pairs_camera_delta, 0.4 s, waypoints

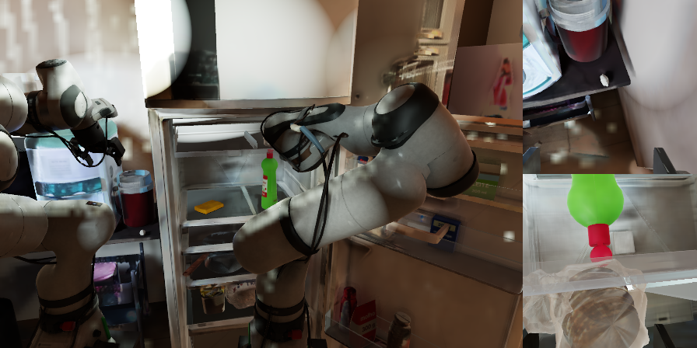R 64 -142 1201, -39 -6 92, -92 1 -39, 89. L -494 -29 1060, 3 68 74, 100 0 -5, 89. Camera 812, 0 -95 -30

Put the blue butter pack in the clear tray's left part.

R: position x=+30 y=+58 z=-132 rotation rx=-9.3 ry=-5.2 rz=-27.7 grip=-1
